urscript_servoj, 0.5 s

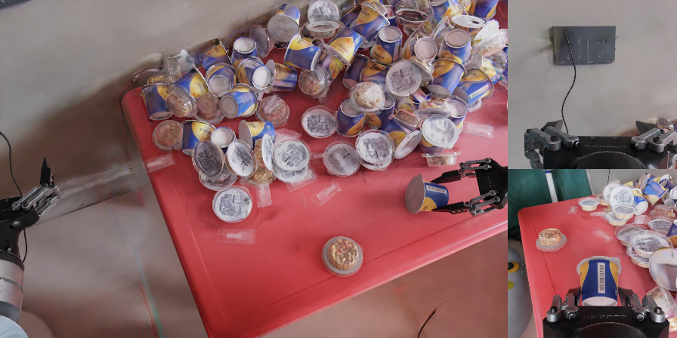R joints -141 -5 67 67 71 35 -68, 354 -453 34, 29 78 -56, 93 -36 -3, 55. L joints 57 -43 -19 -131 -57 33 -35, 549 224 243, 96 -11 -24, -12 -99 -3, 104. Camera 102 -2 887, 44 -15 -89, -33 -94 0
servoj([-2.4585, -0.0909, 1.1693, 1.1707, 1.2336, 0.6181, -1.1865]) # right
rq_move(121) # right
servoj([0.9870, -0.7585, -0.3365, -2.2899, -0.9894, 0.5733, -0.6077]) # left
rq_move(0) # left

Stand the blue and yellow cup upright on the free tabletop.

servoj([-2.4568, -0.0940, 1.1690, 1.1671, 1.2354, 0.6195, -1.1853]) # right
rq_move(86) # right
